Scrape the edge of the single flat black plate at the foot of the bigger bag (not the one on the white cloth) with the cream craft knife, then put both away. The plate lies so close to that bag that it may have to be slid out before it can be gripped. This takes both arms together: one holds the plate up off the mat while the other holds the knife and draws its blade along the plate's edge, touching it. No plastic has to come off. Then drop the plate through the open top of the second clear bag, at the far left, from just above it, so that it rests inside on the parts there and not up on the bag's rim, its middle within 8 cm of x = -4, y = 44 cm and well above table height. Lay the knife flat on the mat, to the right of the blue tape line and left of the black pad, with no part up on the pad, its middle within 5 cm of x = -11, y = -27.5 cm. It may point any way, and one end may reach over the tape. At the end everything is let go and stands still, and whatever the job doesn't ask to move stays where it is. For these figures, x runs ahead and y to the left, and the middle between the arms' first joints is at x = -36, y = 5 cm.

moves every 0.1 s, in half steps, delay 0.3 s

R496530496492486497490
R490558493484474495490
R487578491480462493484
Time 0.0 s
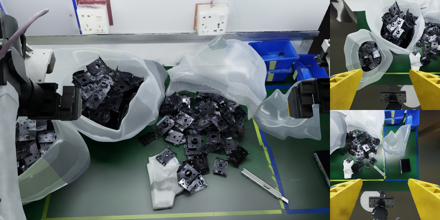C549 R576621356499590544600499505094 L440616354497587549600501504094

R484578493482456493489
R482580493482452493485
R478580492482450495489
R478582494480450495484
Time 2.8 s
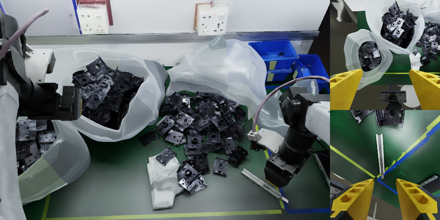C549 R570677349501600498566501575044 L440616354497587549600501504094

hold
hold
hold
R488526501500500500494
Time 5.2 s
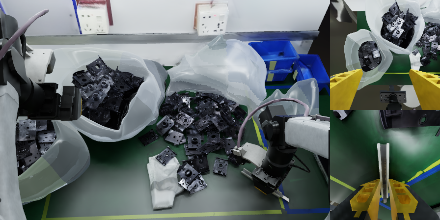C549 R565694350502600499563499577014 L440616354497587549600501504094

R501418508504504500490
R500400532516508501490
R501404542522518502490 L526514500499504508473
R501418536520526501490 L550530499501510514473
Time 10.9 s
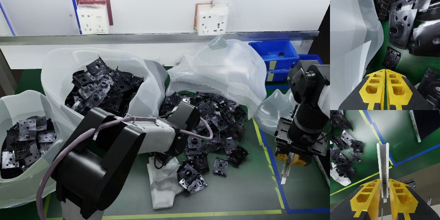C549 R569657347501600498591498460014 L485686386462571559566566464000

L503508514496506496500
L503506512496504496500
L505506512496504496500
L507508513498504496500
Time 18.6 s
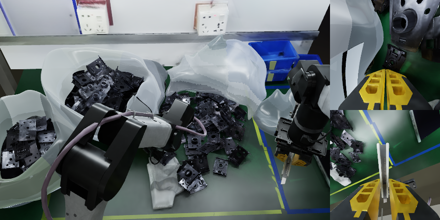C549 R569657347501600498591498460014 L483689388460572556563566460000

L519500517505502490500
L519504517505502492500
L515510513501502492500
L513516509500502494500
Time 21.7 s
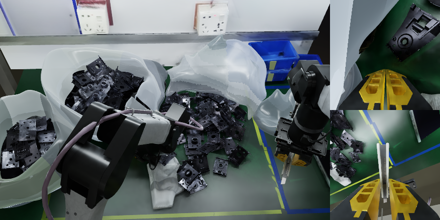C549 R569657347501600498591498460014 L474691378448576538576562481000

L512486501494504494500
L514482505496504494500
L517476509499502492500
L519468515501502490500
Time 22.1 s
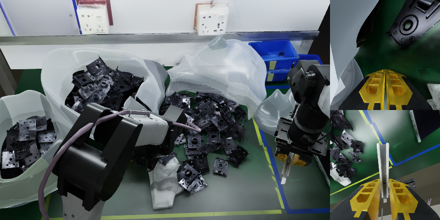C549 R569657347501600498591498460014 L473692375448578535575561475000

L522462508507504488500
L522458500513506487500
L521454489517508485500
L519452481519508485500
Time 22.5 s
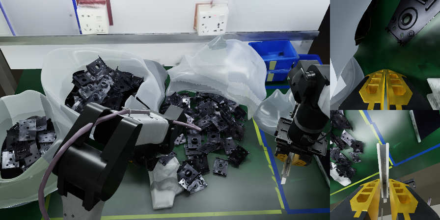C549 R569657347501600498591498460014 L473691373448579532575560473000

L519464485513508489500
L521474493507506492500
L518480499504504494500
L516482499504504494500
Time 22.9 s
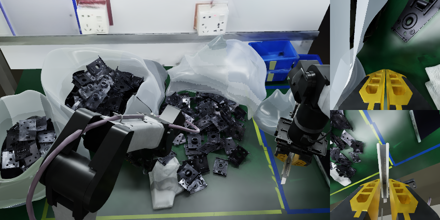C549 R569657347501600498591498460014 L473687371452579539577559476000

L516482501504504494500
L514482501504504494500
L512482501504502494500
L510488501
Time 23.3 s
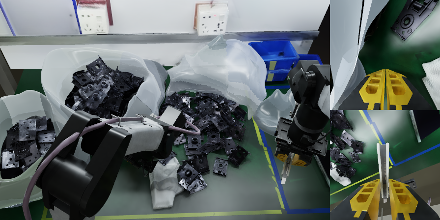C549 R569657347501600498591498460014 L473686371452578539577559476000

L506494498
hold
hold
hold
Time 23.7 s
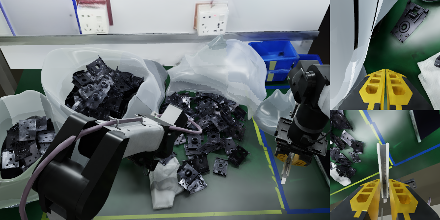C549 R569657347501600498591498460014 L475684371454579542578558476000

hold
hold
hold
L512500523502512502500
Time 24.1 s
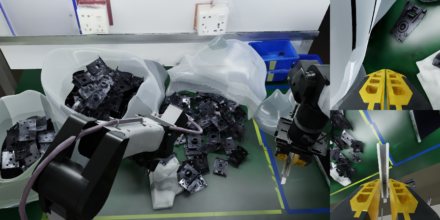C549 R569657347501600498591498460014 L475684371455579541578558476000

L527500546504526502500
L538502563504536504500
L538506563499540510500
L529510548495532510500
L523516542495528512500
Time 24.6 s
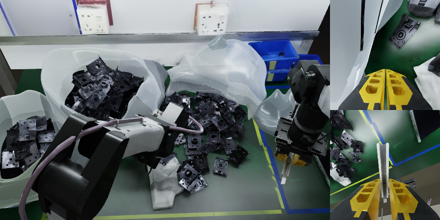C549 R569657347501600498591498460014 L478683376459577549577557473000

L521518542495526510500
L521518544497524508500
L518518535497520508500
L516518531496516506500
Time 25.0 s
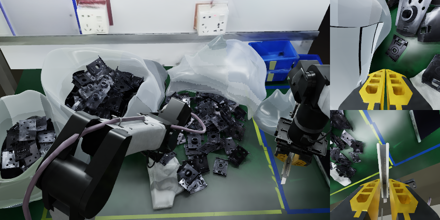C549 R569657347501600498591498460014 L483683382465576555571560464000

L514518529496514506500
L516520529498512504500
L512520529498510504500
L512522529498510504500
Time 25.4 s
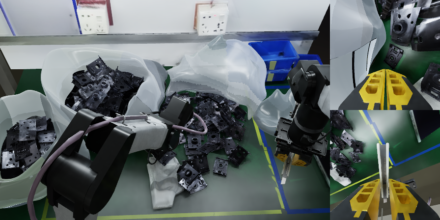C549 R569657347501600498591498460014 L485684385468575558567561458000

L510518527498510504500
L506516523498506504500
L505514518
L503514518
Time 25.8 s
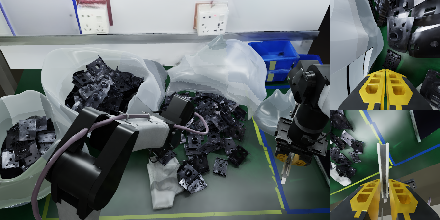C549 R569657347501600498591498460014 L487685387470575559565562455000

L501514516
L501514514
L499512510
L497506508
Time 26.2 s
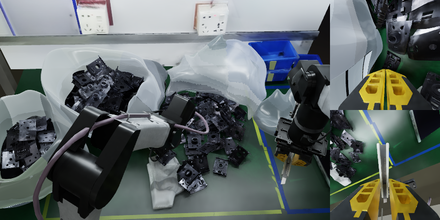C549 R569657347501600498591498460014 L487685388470575559564562454000

L500500506
L500500504
hold
hold
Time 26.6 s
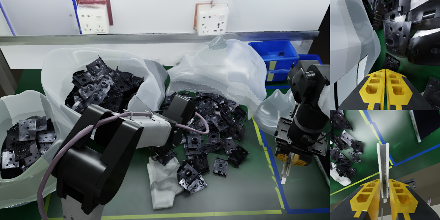C549 R569657347501600498591499460014 L487687389469575559563562453000

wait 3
L496504504
L489508507
L485512509
L485514507
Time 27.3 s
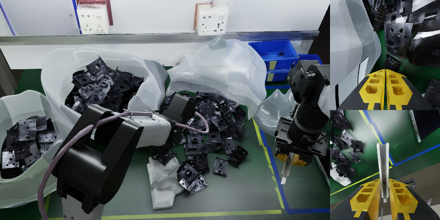C549 R569657347501600498591499460014 L488687389470575559563562454000

L490512501
L488514499
L486516497
L486520495
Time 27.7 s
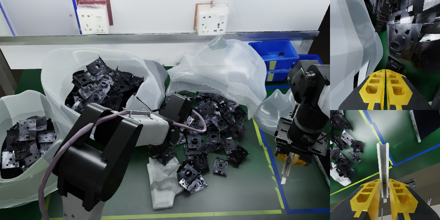C549 R569657347501600498591499460014 L487688391471575559564562454000

L486522493
L485520489
L483516487
L485514487
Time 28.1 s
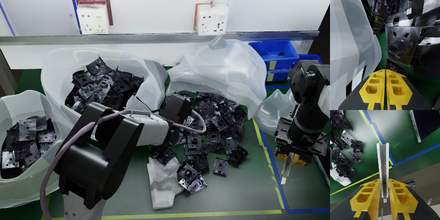C549 R569657347501600498591499460014 L487689392472575560564561454000

L485514487
L485514487
L485514487
L485514487
L487510489
L491508491
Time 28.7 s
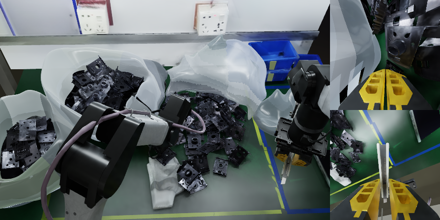C549 R569657347501600498591499460014 L487690392472575560564561454000

L493506491
L493506491
L495506492
L494506494
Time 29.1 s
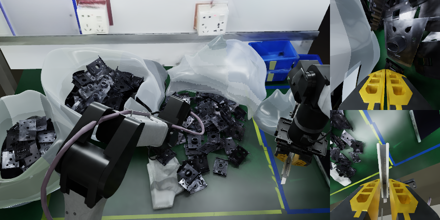C549 R569657347501600498591499460014 L486691392471574560564562454000

L494506494
L496506494
L496506494
L496504494
L496504494
L496504494
L496504494
L498504496
L498506496
L498504496
L498504496
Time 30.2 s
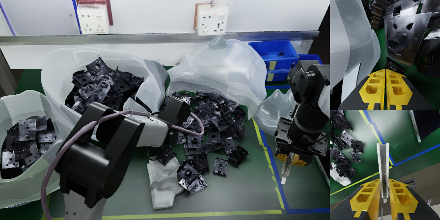C549 R569657347501600498591499460014 L485691392470574560563563454000

L498504496
L498504498
L500504498
L500504498
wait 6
L493506491500494498500
L483508483500488498500
L476510474498476498500
L470510468496468498500
L465510461496458498500
L461510457496452498500
L463510455498450496500
L500500500500500500500
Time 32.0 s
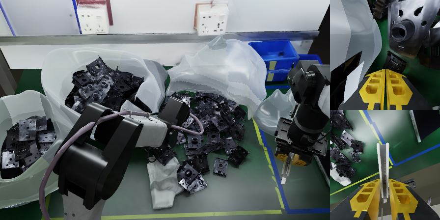C549 R569657347501600498591499460014 L482691388464576555568561460000

L500500500500500500500
L506502504500506500500
L506500504
L506500504
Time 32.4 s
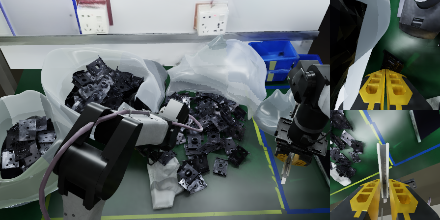C549 R569657347501600498591499460014 L479691384458577549570561464000

L500506496504490496500
L497510486509480493500
L494510477509474493500
L490510469506472494500
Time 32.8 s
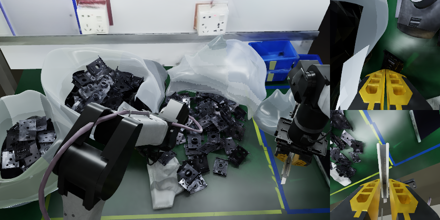C549 R569657347501600498591499460014 L479691384458577549570561464000

L489510461502474496500
L491510459500474496500
L493510461500476494500
L497510464501476490500
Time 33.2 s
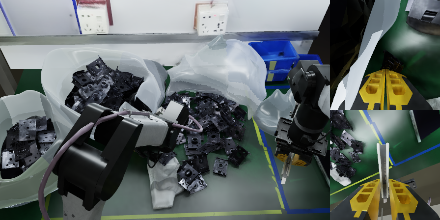C549 R569657347501600498591499460014 L476690382453575546575562476000

L501508464492490493500
L501508462484502497500
L508508476486506495500
L517506491492506493500
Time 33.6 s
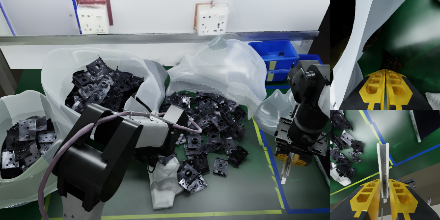C549 R569657347501600498591499460014 L473690377447574540576563483000

L522502502495506492500
L524500506497504492500
L526492508497504492500
L527486512499504490500
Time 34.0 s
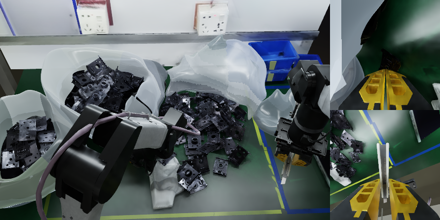C549 R569657347501600498591499460014 L472691374446575538574564480000

L532478506505506488500
L534470502513508485500
L536464495515510483500
L539458491519512483500
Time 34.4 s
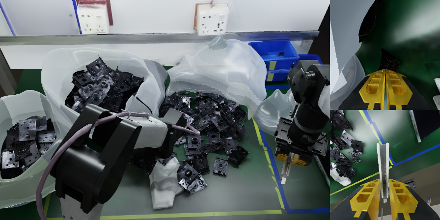C549 R569657347501600498591499460014 L471691373445576535574564477000

L540458507521510485500
L541458519519508487500
L540458531521506489500
L540458535521506489500
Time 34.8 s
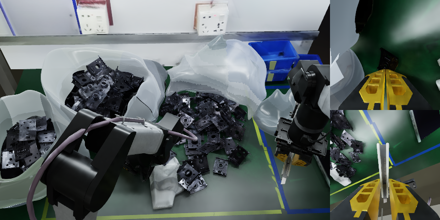C549 R569657347501600498591499460014 L470691366448578535575561475000

L540458535521506489500
L540456535521506489500
L534460530519506491500
L524468528515502493500
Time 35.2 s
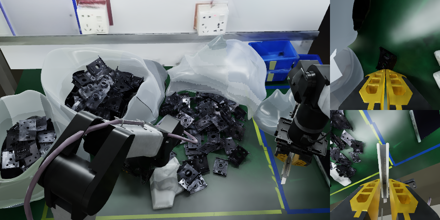C549 R569657347501600498591499460014 L471691366449578535576560475000

L515478521510500497500
L505490512
L502496504
L500496502
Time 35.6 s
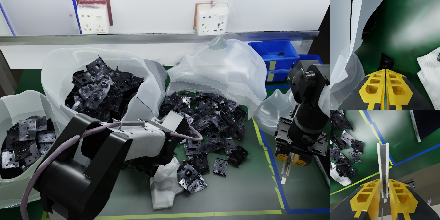C549 R569657347501600498591499460014 L475686370453578542577559477000

L498496502
L498496502
hold
hold
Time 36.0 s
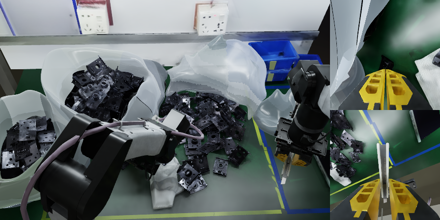C549 R569657347501600498591499460014 L475686370453578542577559477000

hold
hold
hold
L488504501500502500500
